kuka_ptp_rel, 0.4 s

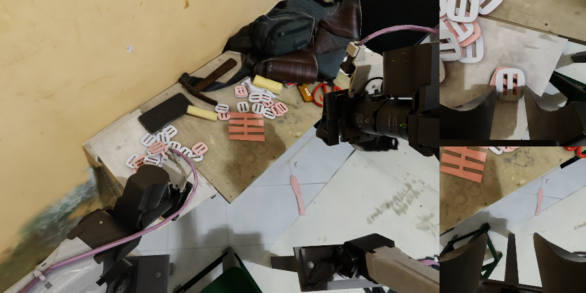R joints 11 64 64 -51 1 0, 268 -219 200, 62 10 -78, 18 -98 1, 61. L joints -35 48 15 -13 0 0, 184 140 26, 57 -40 -72, -57 -82 0, 37. Camera 25 56 619, 44 -5 -89, -5 -100 3

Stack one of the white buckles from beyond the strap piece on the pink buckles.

R: GRIP(61.2)
L: PTP_REL {A1 -0.02, A2 -0.90, A3 0.04, A4 0.33, A5 0.50, A6 0.21}
L: GRIP(51.1)
